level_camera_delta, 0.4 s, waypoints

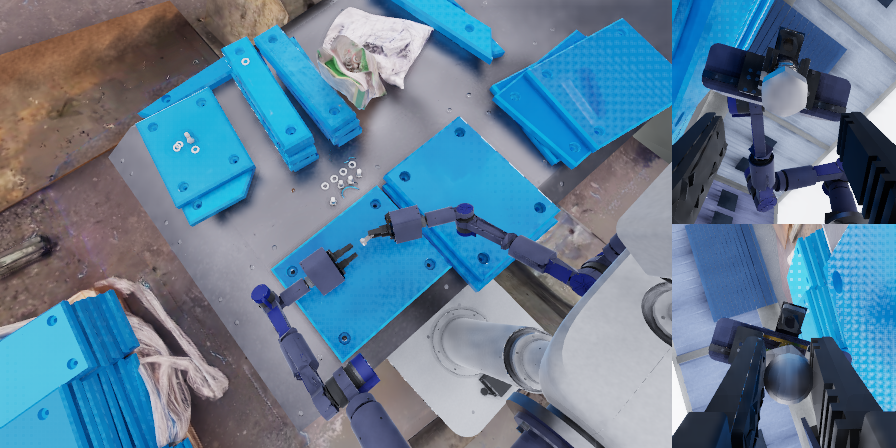R 108 1019 222, -96 20 -21, 24 95 -21, 15. L 40 1020 166, 81 -5 58, -35 -83 43, 40. Camera 1196, -1 97 24, 100 1 0

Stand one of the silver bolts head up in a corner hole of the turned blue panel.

R496496495496502502485 L500500500500500500501
